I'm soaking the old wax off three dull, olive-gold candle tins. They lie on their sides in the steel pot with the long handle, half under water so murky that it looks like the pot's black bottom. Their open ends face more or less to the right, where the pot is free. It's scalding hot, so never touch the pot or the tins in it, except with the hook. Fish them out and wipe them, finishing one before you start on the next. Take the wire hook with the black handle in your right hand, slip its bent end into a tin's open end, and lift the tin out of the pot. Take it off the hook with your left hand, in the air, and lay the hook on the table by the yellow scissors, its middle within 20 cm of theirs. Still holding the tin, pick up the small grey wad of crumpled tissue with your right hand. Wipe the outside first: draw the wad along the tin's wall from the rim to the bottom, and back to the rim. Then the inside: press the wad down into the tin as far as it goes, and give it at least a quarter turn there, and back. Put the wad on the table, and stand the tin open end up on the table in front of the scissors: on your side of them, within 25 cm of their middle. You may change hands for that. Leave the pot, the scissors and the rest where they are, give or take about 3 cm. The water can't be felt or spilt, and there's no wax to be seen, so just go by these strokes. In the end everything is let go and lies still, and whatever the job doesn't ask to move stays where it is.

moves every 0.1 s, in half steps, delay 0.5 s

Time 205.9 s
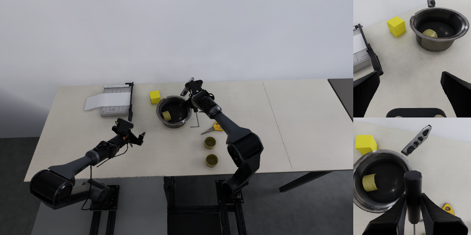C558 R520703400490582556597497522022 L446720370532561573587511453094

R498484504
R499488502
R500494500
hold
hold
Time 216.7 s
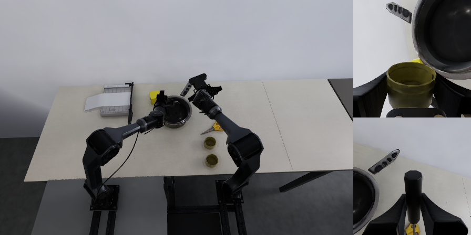C558 R535695409515567572591462517022 L480711407508559580487581442061

R533544466476490485490 L524510471488516477490
R536550464473488486490 L527510468490516474490
R539556458472486485490 L531510466490518469490
R534548465474488488490 L527508470493514473490
R535552461473488488490 L532506468493514471490
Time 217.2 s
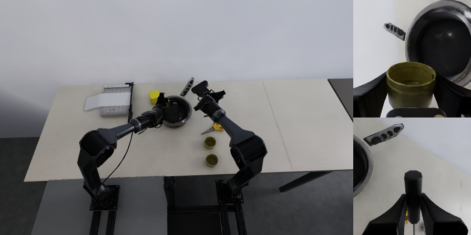C558 R542703402518576563583454531022 L485713402527563573492577437061

R539554458470486489490 L534506465493514466490
R533548462474490490490 L529506469494512469490
R537552457471488491490 L530506467498512466490
R538556454468488492490 L535506465499510464490
R536550459472490494490 L530508467499510469490
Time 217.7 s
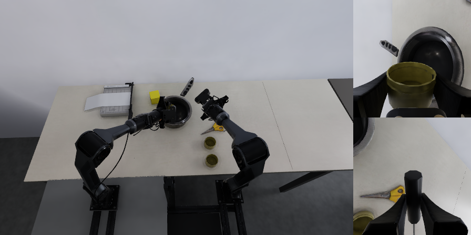C558 R549712394521583551573452548022 L491715397546561565498573432061

R535554457469490495490 L535510465501508468490
R538560454467488496490 L540514461503506464490
R534554458469490497490 L534512465505504469490
R537562453465490500490 L540512459510504469490
R538568449462490501490 L545512454512502468490
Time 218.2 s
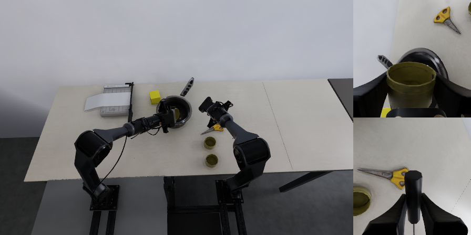C558 R557721387524590538562456565022 L497716391563551559508571430061

R534562454464492501490 L540512459513502471490
R533568451463492503490 L523506473508500482490
R532570453463492505490 L508500488504498491490
R527564455464494506490 L501500494
R517562466466494507490 L501504494
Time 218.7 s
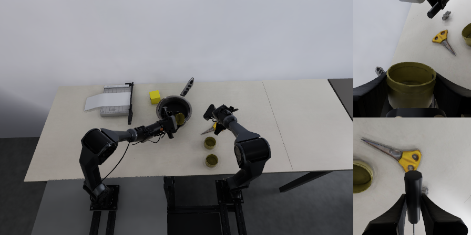C558 R564729379524594523554467578022 L504718384574534557521570431061

R510560474470494508490 L500506491
R507556479473494507490 L500506491
R504546486477496507490 L501504494
R502534490484500506490 L501504498
R501530492489502506490 L501502498
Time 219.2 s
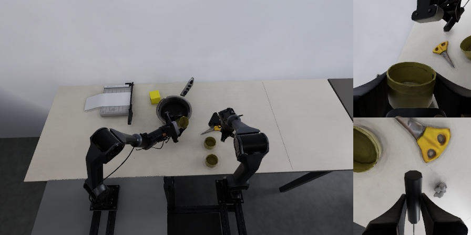C558 R571740372523597504547485587022 L508719381577524559528570435061

R499528493494504504490
R498528495496506505490
R497530497498506504490
R498532495497508503490
R499530493497508503490
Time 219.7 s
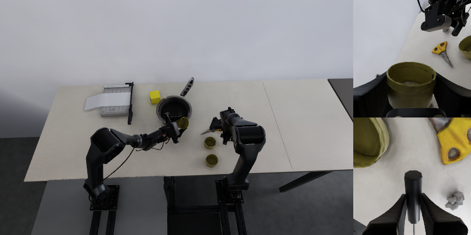C558 R572748369521598492541499591022 L508719380577524559528570435061

R499524493497506503490
R499518493497506503490
R500516491497506503490
R500516491497506503490
R500514491497506503490
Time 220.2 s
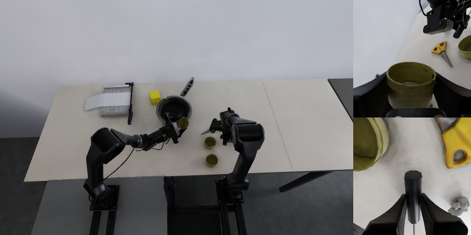C558 R572751369520598491540500592022 L508719380577524559528570435061

R499512493497506503490
R498508495
R499504497
hold
hold
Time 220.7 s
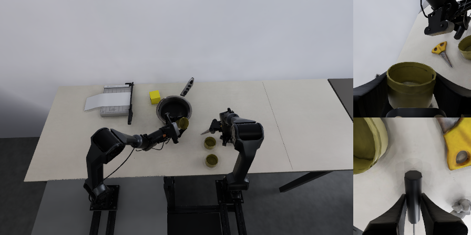C558 R572752369520598490540501591022 L508719380577524559528570435061

hold
hold
R500500500500500500527
R500500500500500500527
R500500500500500500522
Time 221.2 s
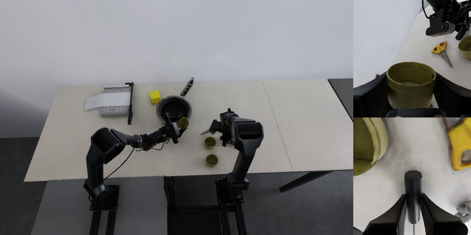C558 R572753368518598489542503591022 L508719380577524559528570435061

hold
hold
hold
hold
R504458506512510503500
R507418510525518509500
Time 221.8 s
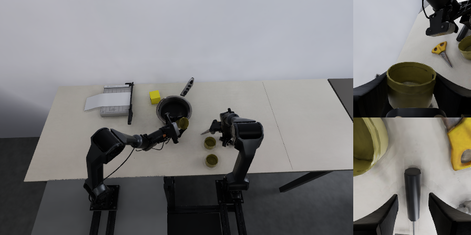C558 R572753368518598489543503590047 L508719380577524559528570435061

R526416529526528512506
R544436539518532513506
R542464539508526510500
R546478545507524510507
R547490546504522511507
R547494546502522510500
R536494536501516507500
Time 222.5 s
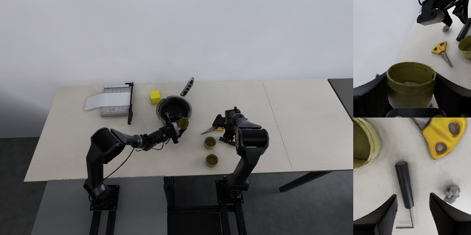C558 R574745370514599498551495586050 L508719380577524559528570435061

R524508524499510508500
R517518516497508507500
R513522515495506506500
R509520513496504505500
R508514512498502505500
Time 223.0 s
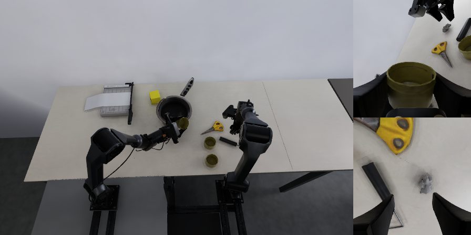C558 R585741380507600502569494572059 L508719380577524559528570435061

R507512510
R508510510498502504500
R508510510
R508510512498502504500
R505504509
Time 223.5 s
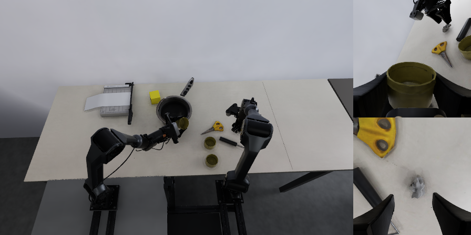C558 R588745384502600499574499568059 L508719380577524559528570435061

R501500507
R500496504
R499496502
R499496502
R499496502
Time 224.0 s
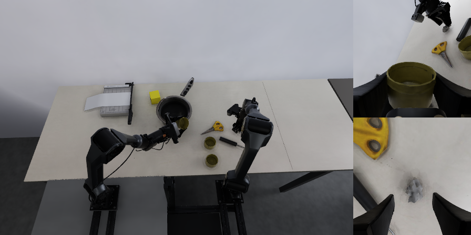C558 R590748385500600498576501566059 L508719380577524559528570435061

R499496502
hold
hold
hold
R502510501500502500500
R502518501500506500500
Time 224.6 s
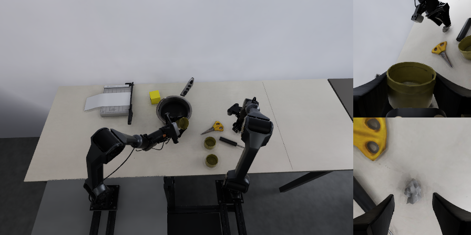C558 R590748385499600498575502566059 L508719380577524559528570435061

R502522501501508498500
R502516501501506498500
R502516501503506499500
R502518501503506499500
R502522501501508498500
R502524501501510498500
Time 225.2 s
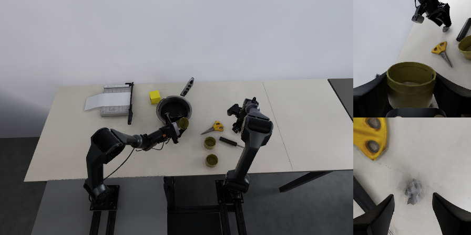C558 R590750385499600496575503566059 L508719380577524559528570435061

R501518498501508498500
R501510498
R500506500
R500504500
R500504500
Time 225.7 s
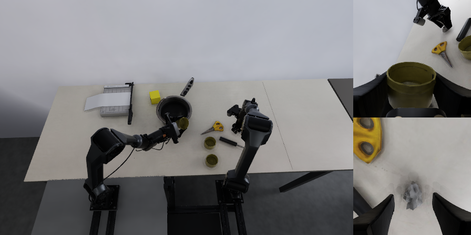C558 R590752385499600497577503563059 L508719380577524559528570435061

R500504500
hold
R500502500500500500460
R500502500500498500460
R500502500500498500460
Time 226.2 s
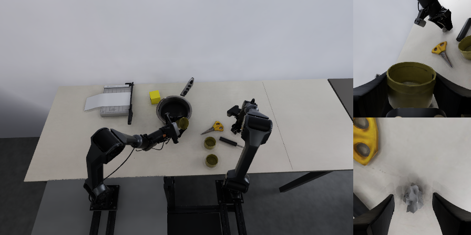C558 R590754385499600497579503561059 L508719380577524559528570435061

R500500500500498500473
R500500500500500500481
R500500500500500500481
R498500499500500500481
hold
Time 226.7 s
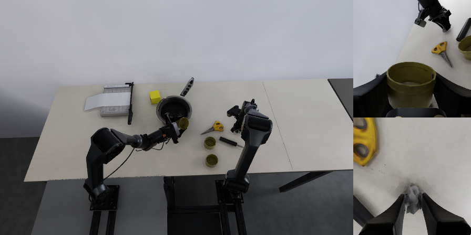C558 R590754385499600497580502560023 L508719380577524559528570435061

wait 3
R500478500505514504490
R498456499511528509490
R492436499516538514490
R487424501519544515490
R472424494518544519490
R458426490514544522490
R441432484512542527490 L499500502497492507490
R431436482508542530490 L497502501493482516490
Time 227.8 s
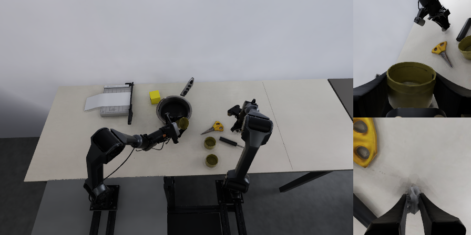C558 R590752385498600500584502555019 L508719380577524559528570435061

R447454487505528524490 L497502501493484515490
R442458487505526524490 L498498504496490509490
R432456485503526528490 L501494507
R442462487503522523490 L504490506
R436458486502524525490 L505490504
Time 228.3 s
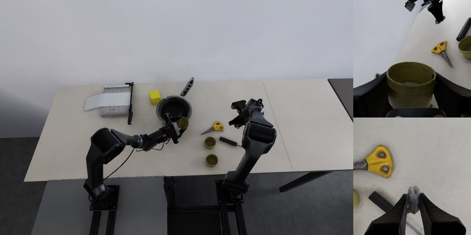C558 R583738384488598514595508529019 L508720380576526560528570434061

R430454484502526529490 L505490504
R442462487502520525490 L503492503
R436458486500520529490 L501496503
R430454486499522530490
R440460486499518526490
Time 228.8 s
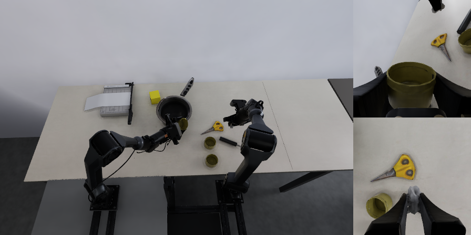C558 R572731382476595519597522511019 L507721380570532563528570434061

R434456486498518528490
R429454483499518532490
R439458485498516528490
R433456483497516531490
R427452482493516534490
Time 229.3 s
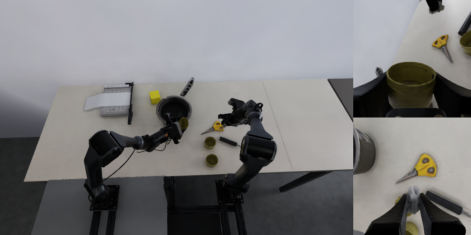C558 R560724379464590524592538496018 L508720380571531564528570434061

R437458485495514531490
R432454485492512532490
R427450482491512533490
R439456484493510530490
R433456483490508533490
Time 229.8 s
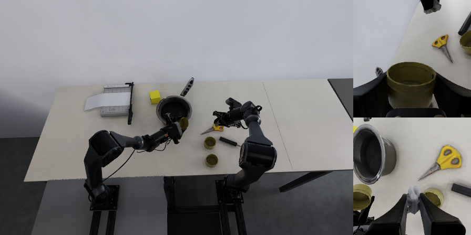C558 R549718377452583528583553484018 L508720380571531564528570434061

R427454482486508535490
R439460484489506530490
R438472487482504529490
R441482491480502526490
R448488494480502524490
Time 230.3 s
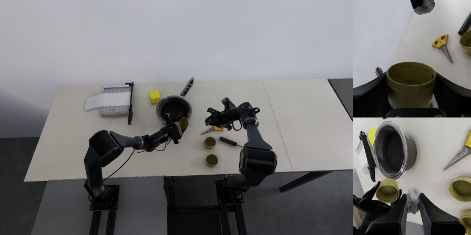C558 R536711374439574528569567473018 L508720380571531564528570434061

R454496499483500519490
R463502503487500514490
R468504503491500511490
R473502506494500508490
R479502508497500507490
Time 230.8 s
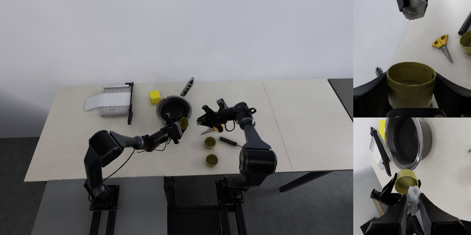C558 R525707372428565524555574462018 L508720380571531564528570434061

R481502509498502505490
R481504509498502505490
R481504509495502506490
R486502507496502505490
R491498505
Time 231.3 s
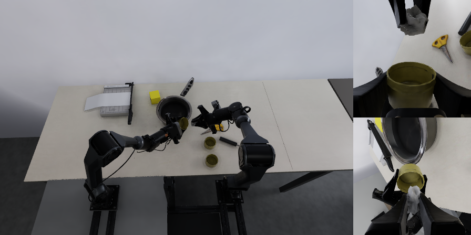C558 R519709372424562518550574456018 L508720380571531564528570434061

R496494505
R496494505
R496494505
R496494505
R498496504
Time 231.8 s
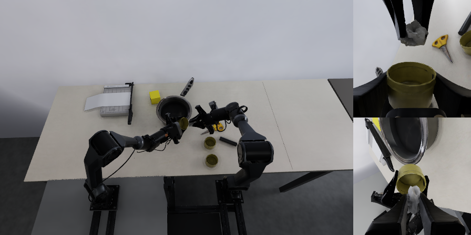C558 R516710372423562517549574453018 L508720380571531564528570434060

R498496504
hold
hold
hold
hold
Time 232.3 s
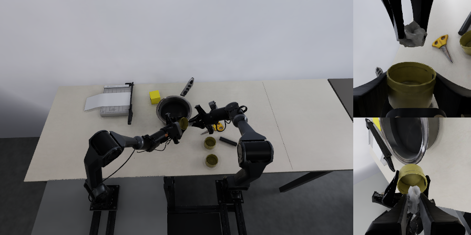C558 R515710373423561517548574453018 L508720380571531564528570434060

hold
R513508525
R525516551
R527516547
R513528550
R496536547
R490532537
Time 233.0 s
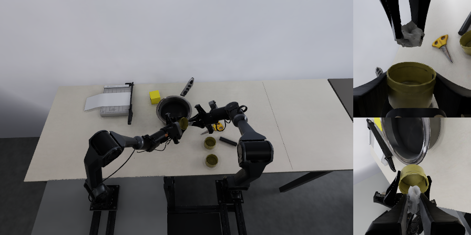C558 R515710373423561518547574453018 L508720380571531564528570434060

R484520515
R476510494
R478506490
R484506491
R485510495
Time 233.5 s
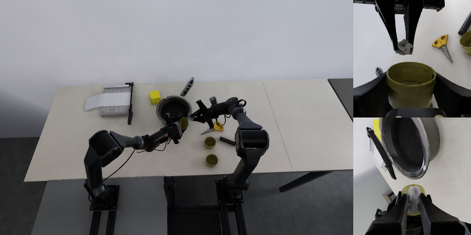C558 R518715384422561517547574451018 L508720380571531564528570434060

R481516498
R484514497
R484518497
R482516496
R482518496
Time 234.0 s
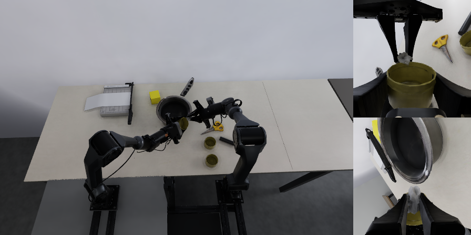C558 R514718385423561518547574452018 L508720380571531564528570434060

R482514496
R482512496
R481512498
R482512496
R487508494499494502490
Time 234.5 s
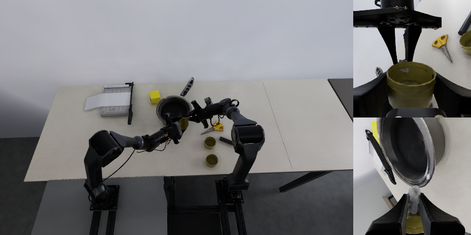C558 R512720387423561519547574452017 L508720380570531564528570434060

R491504491499494502490
R493502490
R493500490
R493500490
R493500490
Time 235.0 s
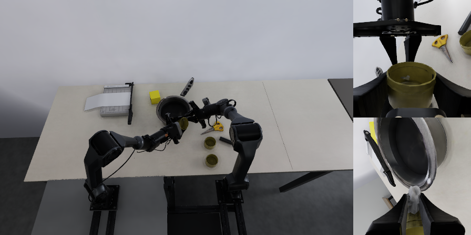C558 R510723388423561519547574452017 L508720380570532564528570434060

R493500490
R495498491
R495498491
R495498491
R495500491
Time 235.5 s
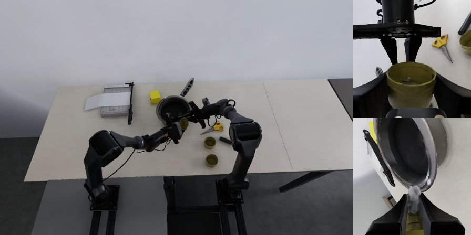C558 R509723388423561519547574452017 L508720380570532564528570434060

R497500492
R497500492
R496500494
R496500494
R496500494
R496500494
R496500494
R498498495
R498500495
R498498495
R498498495
R498500495
R497500497
R497498497
R497500497
R497500497
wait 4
R502494495
R508490493
R515484487
R522476486
R524472485
R527470484 L495504506
R527468484 L491510509
R528468482 L485514513494494504490
R528470482 L484518515494494504490
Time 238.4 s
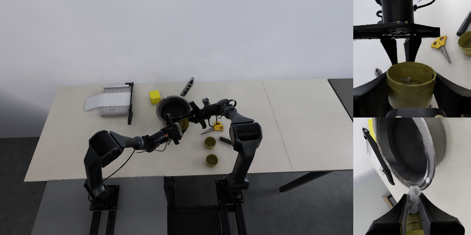C558 R510723387423561518547574452017 L509720379571531563527570434060

R529472485 L484518515494494504490
R531474485515496491490 L485514513494494504490
R531476485530490483490 L490512508497496503490
R519480482540486479490 L495510506
R511486485546488475490 L499504502
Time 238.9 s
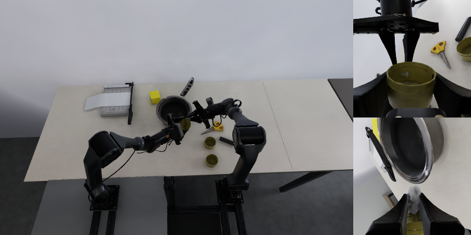C558 R514718385422560518547575453017 L510718378573529562527571435060

R515492511554498472490 L510496487
R517496525560502470490 L515494482503506499490
R518498532560504470490 L514494484
R520496538555508475490 L510494487
R523494541550510477490 L505494494
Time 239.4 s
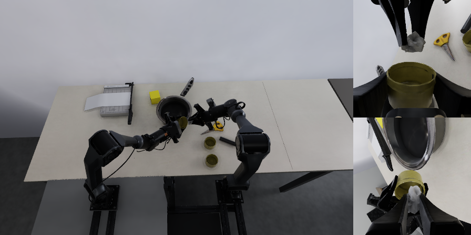C558 R515713376422561513554577465017 L506720382569532565529570435060

R529492548539514482490 L502496496
R527490552536516483490 L501496498
R524490548538514484490 L499496497
R523488546541514483490 L498498499
R525488546541514483490
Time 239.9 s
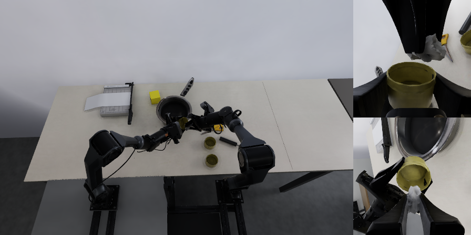C558 R511713369427565520566575494017 L508720380570532564528570434060

R527486552534518487490
R532486556526520490490
R533484559523522493490
R533484559520522494490
R533484559520522494490
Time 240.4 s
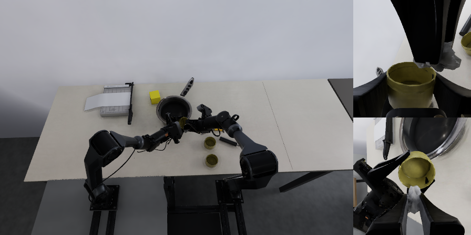C558 R509714366430567525570571508017 L508720380570531564529570435060

R533484559520522496490
R529486553518520495490
R524488544515516496490
R517490534511512496490
R512492523507508499490
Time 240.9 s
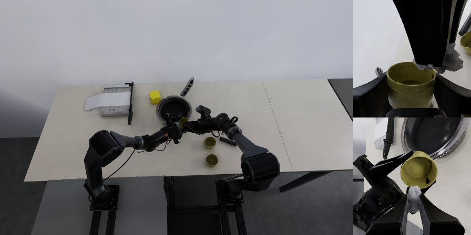C558 R509714366431567527571569513017 L508720380571531564528570435060

R506496511
R503500503
hold
hold
hold
